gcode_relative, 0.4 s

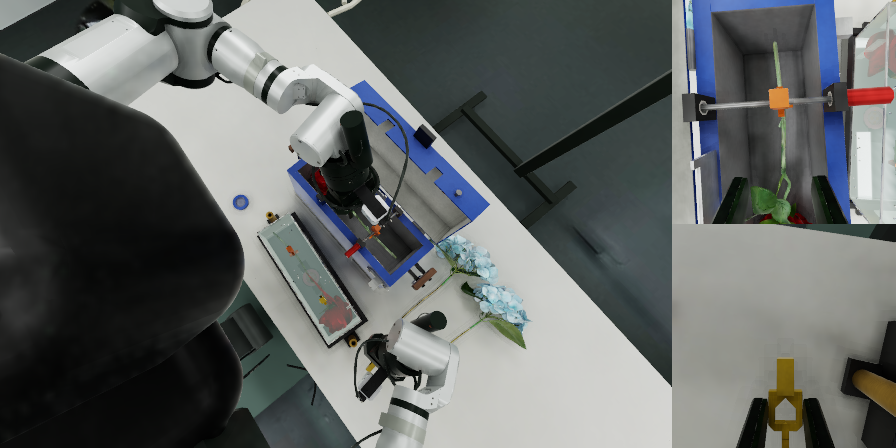R 199 -317 52, -33 -7 -94, -20 98 0, 24. L 354 8 221, 4 -37 -93, -100 -5 -3, 44. Camera 202 -124 894, 12 18 -98, 82 -58 0

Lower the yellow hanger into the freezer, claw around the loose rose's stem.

T1 G91 G1 X0.0 Y0.0 Z0.0 A0.0 B0.0 C0.0 S0.0
T2 G91 G1 X-0.7 Y2.3 Z47.0 A-12.5 B8.4 C9.2 S44.2
